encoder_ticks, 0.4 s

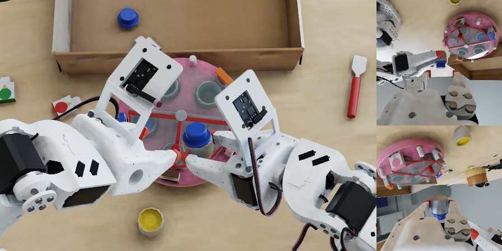R joints -56 -75 56 42 77, 119 -32 122, 56 69 -46, -69 70 21, 27. L joints 60 -31 -7 82 114, 103 12 172, 32 -61 -72, 71 66 -25, 33. Camera -120 -2 700, 42 -3 -91, -4 -100 1
1407,1198,2683,2529,2922,27,2726,1698,1972,2981,3344,33

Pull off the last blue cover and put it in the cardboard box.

1360,1249,2677,2445,3068,16,2715,1697,1972,2984,3348,32
